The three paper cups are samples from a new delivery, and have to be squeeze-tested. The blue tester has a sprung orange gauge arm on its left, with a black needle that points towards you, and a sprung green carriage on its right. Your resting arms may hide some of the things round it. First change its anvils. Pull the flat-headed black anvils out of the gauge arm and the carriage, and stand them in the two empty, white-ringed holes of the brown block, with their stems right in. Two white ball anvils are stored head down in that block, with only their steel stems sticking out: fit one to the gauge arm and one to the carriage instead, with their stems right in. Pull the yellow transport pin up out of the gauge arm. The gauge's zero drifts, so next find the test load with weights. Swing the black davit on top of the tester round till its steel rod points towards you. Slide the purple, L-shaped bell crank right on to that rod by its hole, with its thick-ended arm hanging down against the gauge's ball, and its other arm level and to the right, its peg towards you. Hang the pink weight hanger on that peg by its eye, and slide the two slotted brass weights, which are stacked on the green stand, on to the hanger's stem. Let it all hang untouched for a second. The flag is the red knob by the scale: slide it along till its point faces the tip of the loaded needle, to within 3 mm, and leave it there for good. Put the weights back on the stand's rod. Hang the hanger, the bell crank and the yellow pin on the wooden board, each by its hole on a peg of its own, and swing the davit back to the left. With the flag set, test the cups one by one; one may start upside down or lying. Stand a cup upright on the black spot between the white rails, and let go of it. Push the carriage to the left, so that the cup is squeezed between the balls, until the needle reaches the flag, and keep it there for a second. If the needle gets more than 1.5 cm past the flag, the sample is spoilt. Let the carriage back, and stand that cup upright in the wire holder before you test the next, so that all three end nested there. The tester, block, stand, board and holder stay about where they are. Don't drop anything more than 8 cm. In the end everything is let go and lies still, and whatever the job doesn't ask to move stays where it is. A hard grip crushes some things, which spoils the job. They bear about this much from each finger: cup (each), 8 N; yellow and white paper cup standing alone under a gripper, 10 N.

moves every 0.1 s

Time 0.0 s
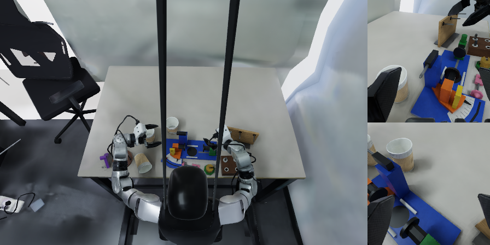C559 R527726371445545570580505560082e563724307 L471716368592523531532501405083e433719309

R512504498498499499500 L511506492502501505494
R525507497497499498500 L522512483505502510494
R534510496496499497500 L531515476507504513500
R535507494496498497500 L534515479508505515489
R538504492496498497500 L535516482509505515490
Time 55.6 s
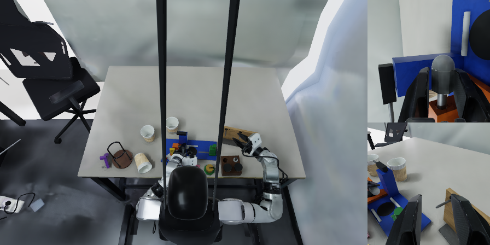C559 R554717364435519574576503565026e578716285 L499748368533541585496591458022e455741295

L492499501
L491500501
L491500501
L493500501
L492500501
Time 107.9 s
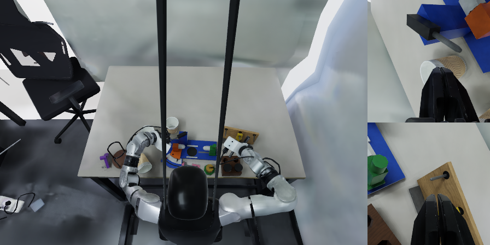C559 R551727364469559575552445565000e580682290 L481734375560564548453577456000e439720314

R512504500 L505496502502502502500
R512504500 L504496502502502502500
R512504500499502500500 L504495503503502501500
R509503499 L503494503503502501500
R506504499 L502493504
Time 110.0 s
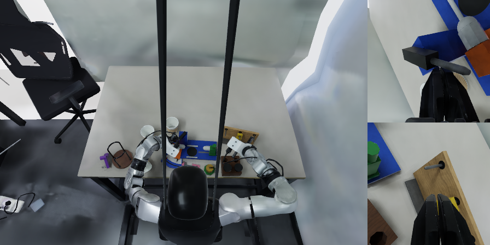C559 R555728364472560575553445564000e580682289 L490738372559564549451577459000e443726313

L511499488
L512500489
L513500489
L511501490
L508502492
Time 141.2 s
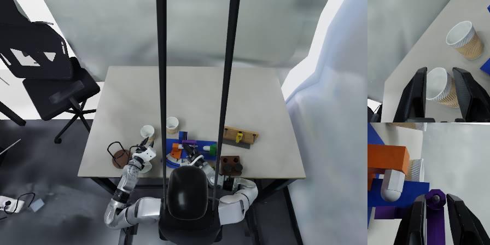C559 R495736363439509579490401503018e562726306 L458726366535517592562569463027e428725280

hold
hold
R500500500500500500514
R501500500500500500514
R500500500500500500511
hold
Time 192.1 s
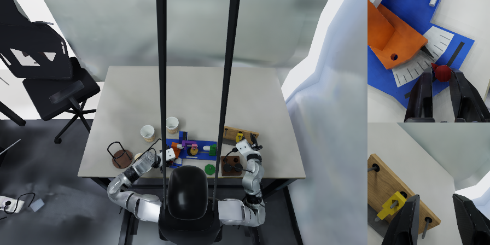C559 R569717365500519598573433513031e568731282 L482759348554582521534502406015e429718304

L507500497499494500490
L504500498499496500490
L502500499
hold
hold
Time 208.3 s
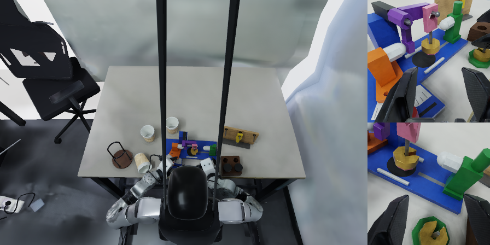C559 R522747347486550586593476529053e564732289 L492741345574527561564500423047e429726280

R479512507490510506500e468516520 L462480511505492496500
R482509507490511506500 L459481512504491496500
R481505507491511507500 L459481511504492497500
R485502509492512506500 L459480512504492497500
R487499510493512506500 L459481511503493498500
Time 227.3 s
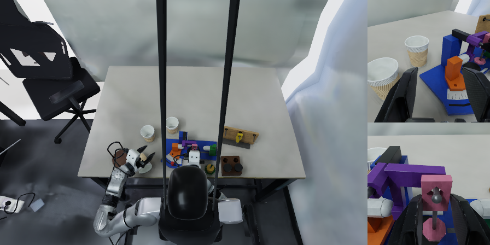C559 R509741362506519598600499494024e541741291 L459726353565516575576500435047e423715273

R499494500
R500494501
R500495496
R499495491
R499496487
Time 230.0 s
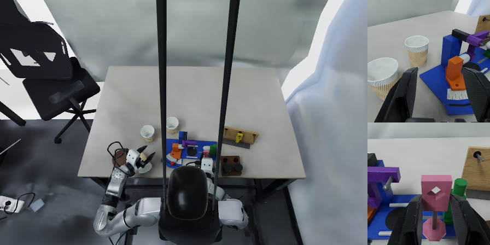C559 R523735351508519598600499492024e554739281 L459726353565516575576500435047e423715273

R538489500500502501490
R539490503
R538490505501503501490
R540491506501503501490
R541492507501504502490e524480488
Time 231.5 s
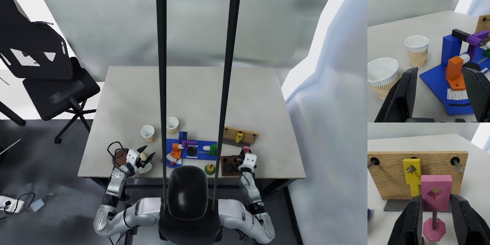C559 R571738357519520596598502480024e571725268 L459726353565516575576500435047e423715273

R527504512501503499490
R524502510501503499490
R518500506501503499490
R515498506502502499490
R513496508
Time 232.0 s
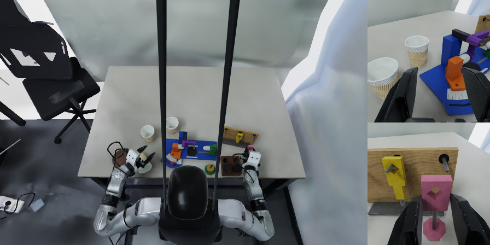C559 R576740360520520596598502479024e571726270 L459726353565516575576500435047e423715273

R513497509
R512498508
R512499508
R512498508
R511498506
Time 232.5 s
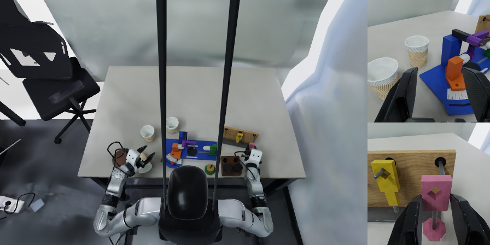C559 R579741363520520596598502479024e571726273 L459726353565516575576500435047e423715273

R509497503
R507496502
R506494502
R507494502
R507494502
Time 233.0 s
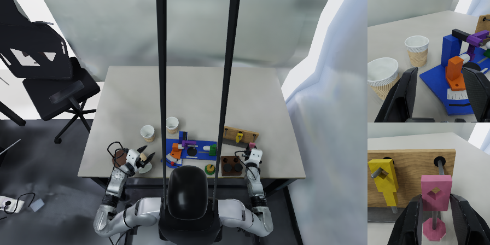C559 R579741363520520596598502479024e571727274 L459726353565516575576500435047e423715273

R507495501
R504496501
R502498501
hold
hold
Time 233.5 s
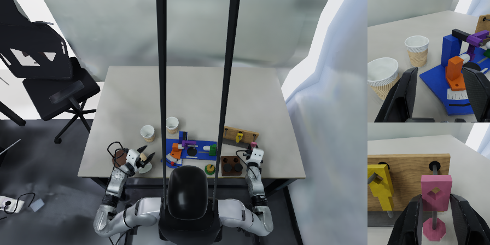C559 R580740364521519596598502478024e571727274 L459726353565516575576500435047e423715273

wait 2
R501499503
R501499506
R501500505
R501503504
R500504504
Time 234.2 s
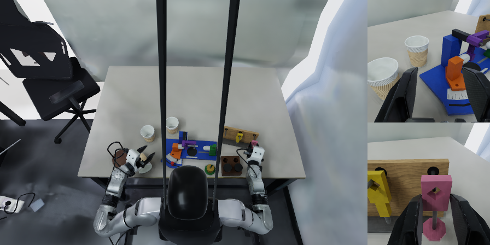C559 R581740366522518596597502478024e572727276 L459726353565516575576500435047e423715273

R500504506
R500504506
R500504506
R500504507
R500504508
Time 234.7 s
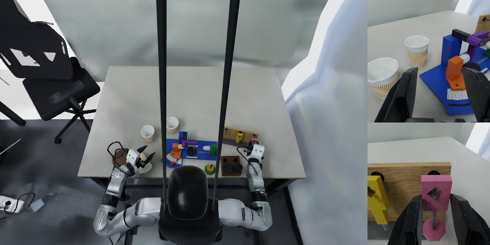C559 R582740369521518596598502478024e572727279 L459726353565516575576500435047e423715273

R500504505
R500504505
R500504506
R500504508
R500504506
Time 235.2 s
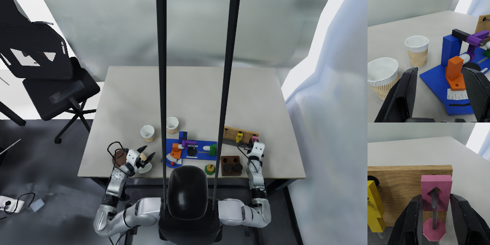C559 R583741372522518596597502478024e571727282 L459726353565516575576500435047e423715273

R499504503
R498502501
R497502500
R497501500
R497501501
R497501501
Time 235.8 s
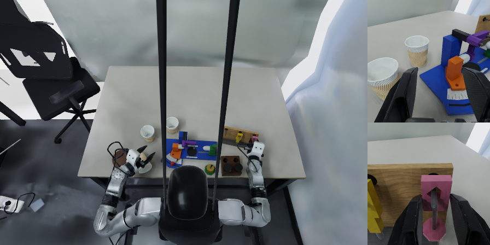C559 R583741372521519596597502478024e571727282 L459726353565516575576500435047e423715273

R498500500
hold
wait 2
R500502500 L506502500506500506500
R500503500 L512503501511501512500
R500503500 L518504501516502517500
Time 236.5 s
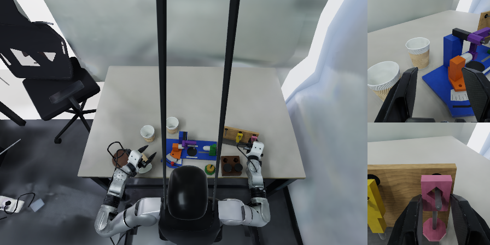C559 R582741372521518596598502478024e571728282 L461727354564515576575510435047e424717273

R501503500 L519505502516503518500
R501502500499500500516 L520506501516503518496
R501502500499500500516 L520506501516503518500
R499500491499500500511 L520506500517503518495
R497498483 L520506500517503518500
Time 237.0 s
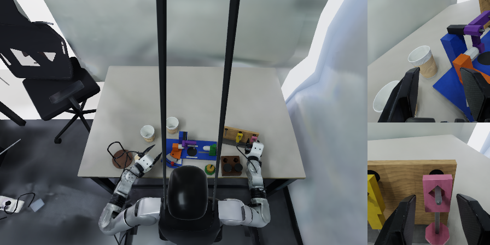C559 R582743370521520596598501479038e571728281 L468728355562512577566545440042e426721275

R496495477 L521506500516503517500
R496491478 L521506500516503517500
R497492487 L521506500516503517500
R499493495 L521506499517503518500
R501496500 L521506499517503518500
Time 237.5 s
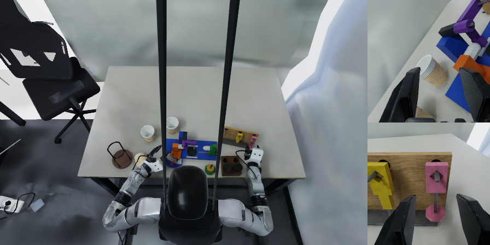C559 R580741364520520596598501479038e571726274 L476730355562508578549574453042e428724278

R502498499 L521505499516503518500
R502498499 L522505499516503517494
R502498499 L521506500516503517494
L521506500516503517500
L521506500516503518500
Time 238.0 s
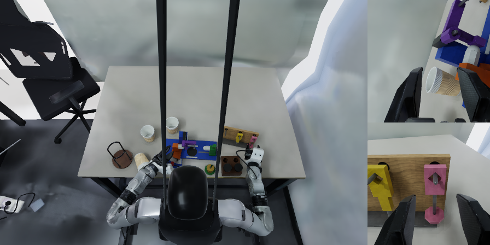C559 R581740364521519596598501479038e572726274 L484732356563505577526593473036e430727281

L514505499511502512500
L514503498510502510500
L513502499510502509500
L514502500510502510500
L511501499507502507500
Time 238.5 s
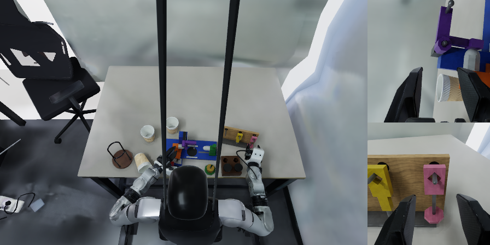C559 R581740364521519596598501478038e572726274 L488733356564503577510599488036e431729284

L510502499506501506500
L510502499506502506500
L512501499508502507500
L511502499508502508500
L509502499506501506500
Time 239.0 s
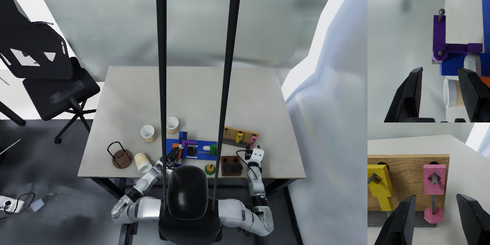C559 R581740364521519596598501478038e572726274 L492734356565502576500600498036e433730285

L506501499503501503500
L504500499
L504499499
L504499498
L504499498
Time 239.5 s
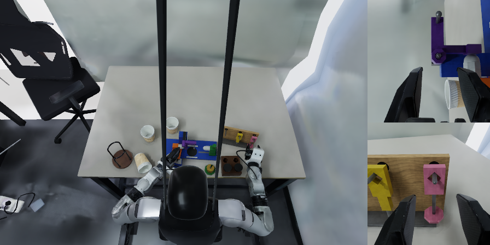C559 R581740364521519596598501478038e572726274 L492735356565502576498600499036e433731285

L503499498
L502499499
L502499499
hold
hold
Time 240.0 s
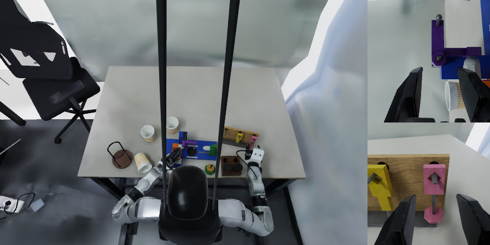C559 R581740364521519596598501478038e572726274 L493735355566501575498600500036e433731286

hold
hold
L504500507
L508500512
L509503515500500500500
L504506509
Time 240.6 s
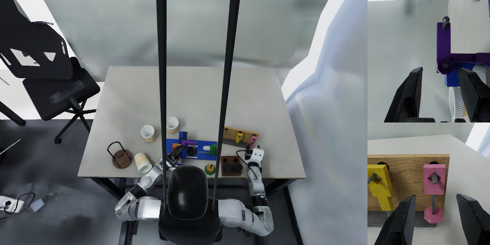C559 R581740364521519596598501478038e572726274 L496733359566499575500600501036e435732289

L503506507
L503504507
L505503508
L504504507
L503504507
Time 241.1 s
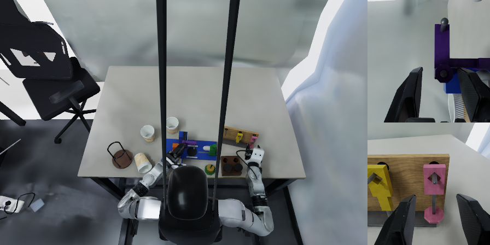C559 R581740364521519596598501478038e572726274 L498734361566499575500600501036e437733292

L503503507
L501503504
L499503501
L498502500499500501471
L498502500499500501471
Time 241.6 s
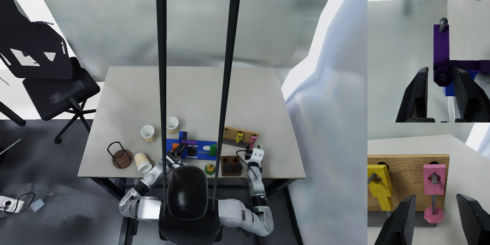C559 R581740364521519596598501478038e572726274 L499734362566500575499600501021e438734293

L498502500499500500484
L498502500499500500491
L498502501500500501491
L498502501500499500491
L498502501
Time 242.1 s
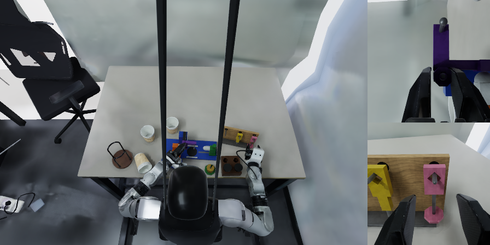C559 R581740364521519596598501478038e572726274 L499734362567500574499600501018e438733293

hold
hold
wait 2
L499501492
L499501484
L500500477
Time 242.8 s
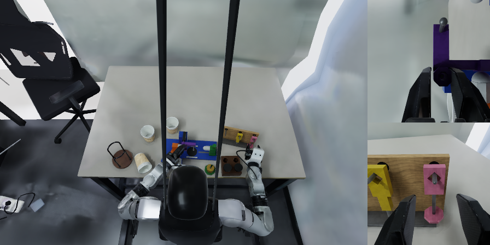C559 R581740364521519596598501478038e572726274 L498734359565499576501600501018e437734290

L501500475
L501499474
L502499474
L503499482
L505493491503502498490
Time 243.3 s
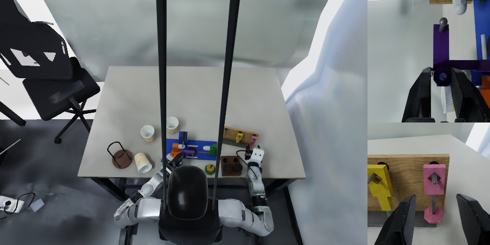C559 R581740364521519596598501478038e572726274 L497736351565502576498600499018e435732284

L514472499503504503490
L523453503502505509490
L533439506502506514490
L535442507501505517490
L538456507500505520490
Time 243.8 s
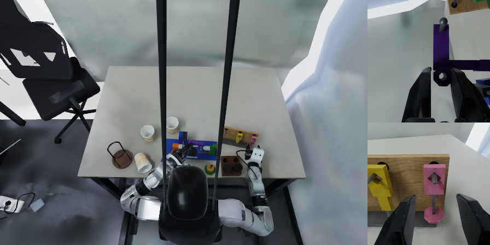C559 R581740364521519596598501478038e572726274 L508716354568511572480598503018e441732301

L539468508499505522490e539483565
L538483510499504523490e540478555
L536493513499503524490
L523500510500502517490
L524506511500502516490
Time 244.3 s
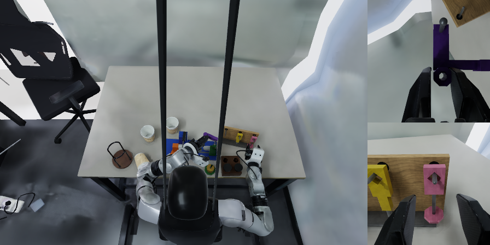C559 R581740364521519596598501478038e572726274 L523709358566532568453588505018e457722322

L529510512500503518490
L526506509501503515490
L523514510501502514490
L525519510502503515490
L526517510503504515490
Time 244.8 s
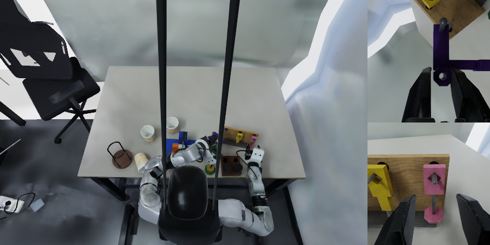C559 R581740364521519596598501478038e572726274 L534716362560547565434575507018e466717327

L524521511503503514490
L523525510502503513490
L523527510503503512490
L516518508503503509490
L512514507503502507490
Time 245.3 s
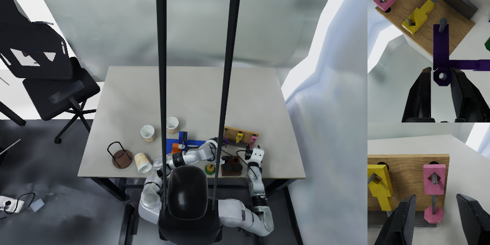C559 R581740364521519596598501478038e572726274 L542728365553557563422562509018e474714327

L512511505503502505490
L512511505503502504490
L510508505504502504490
L508505504504502503490
L508502503504503502490
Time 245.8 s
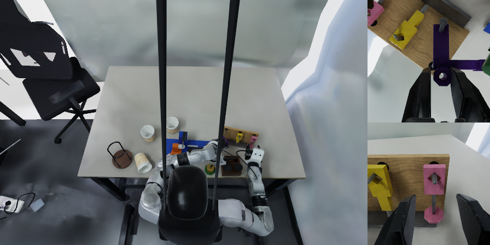C559 R581740364521519596598501478038e572726274 L545735367550560563419557510018e477714326

L508500502503503502490
L508500502503502502490
L508500502503502502490
L507500502503502501490
L506497502503502501490
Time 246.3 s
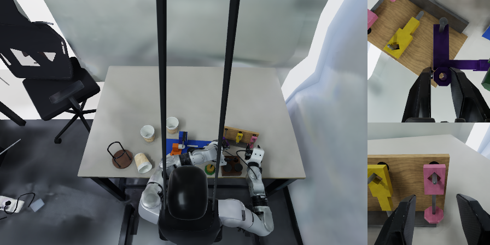C559 R581740364521519596598501478038e572726274 L546739367548561563417555510018e479714326

L505494501503502500490
L505492500503502500490
L505492500503502500490
L505492500503502500490
L505491500503502499490
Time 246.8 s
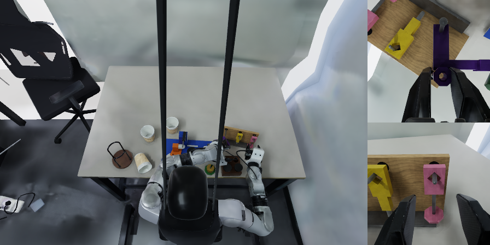C559 R581740364521519596598501478038e572726274 L547738367548561563417555511018e480714326

L503494500503502499490
L503496500
L502497500
hold
hold
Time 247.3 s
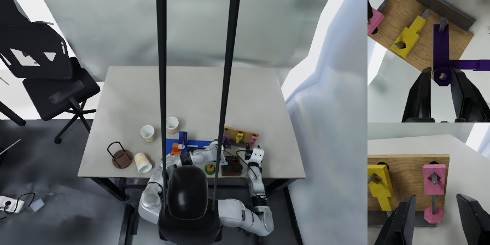C559 R581740364521519596598501478038e572726274 L548737367550559564418555514018e480714326

hold
L501501503
L503502505501500499490
L502502506
L501502503
hold
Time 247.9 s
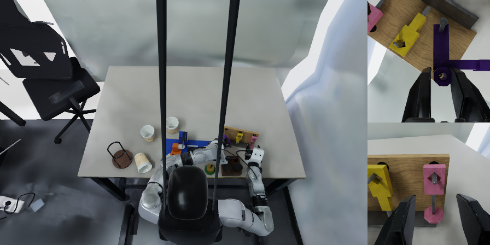C559 R581740364521519596598501478038e572726274 L548737369550558564418556514018e481713326

hold
hold
L500501501
L501501503
L501501504
L501501505
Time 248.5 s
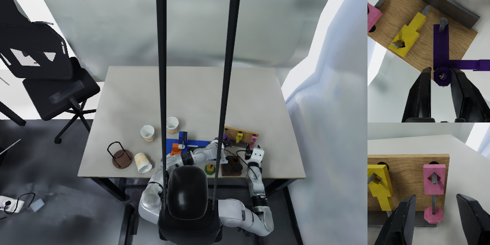C559 R581740364521519596598501478038e572726274 L549738370550558564418555515018e481713326

L501501505
L501501505
L500500504
hold
hold
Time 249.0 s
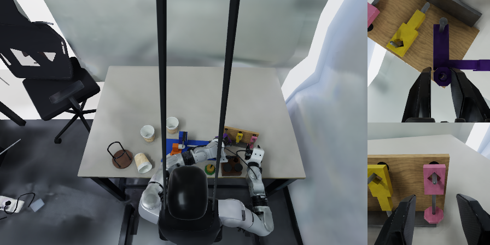C559 R581740364521519596598501478038e572726274 L549738371550557564418555515018e482712326

hold
hold
L501500503
L502501506
L501501505
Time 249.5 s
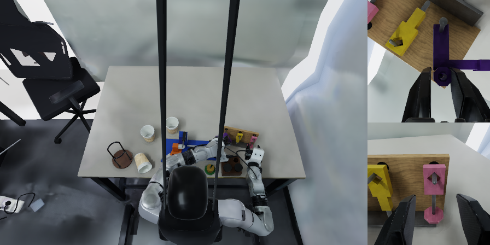C559 R581740364521519596598501478038e572726274 L550738372550558565418555514018e483711326

L501501505
L502501505
L501501505
L501501506
L502501506
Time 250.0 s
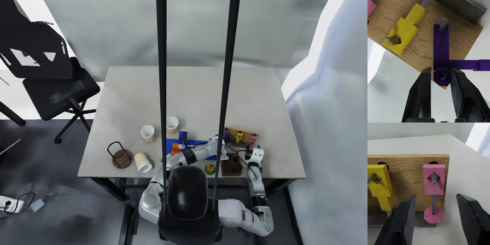C559 R581740364521519596598501478038e572726274 L550738375550558564418555514018e485710325

L501502508
L501502508501501501490
L501502505
L500501503
hold
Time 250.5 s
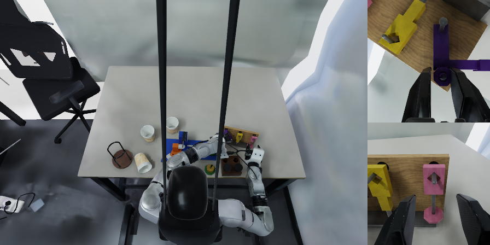C559 R581740364521519596598501478038e572726274 L551739377551557564418555515018e487708325

hold
hold
hold
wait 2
R490495495500492499500 L501501499500500500515
R481490489500484498500 L501501499500500500515
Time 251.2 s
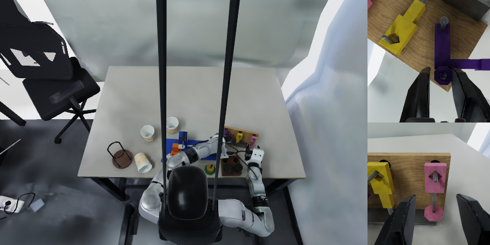C559 R579740362517520596599500483038e572725273 L551739377551557564418555516025e487708325

R474485488501478497494 L495495494500500500511
R472482490503477497494 L490490489
R471484491503476497493 L489486483
R471486491502476496500 L491485480
R473488493502478496495 L482483491496498493500
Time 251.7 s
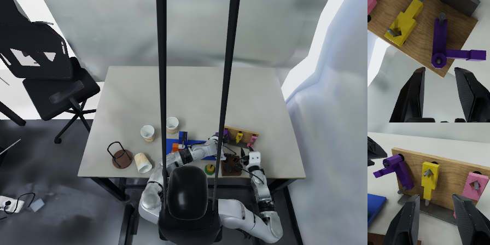C559 R567735358484519597598494518030e576718268 L546734372550557565417554516031e479711327

R475489493502479495500 L473482501493495487500
R482492495502485496500 L476485506494495487500
R482493494501485495500 L476485504494495485500
R479493494501483494500 L470486504492494483500
R484495495501487495500 L476489503494495486500
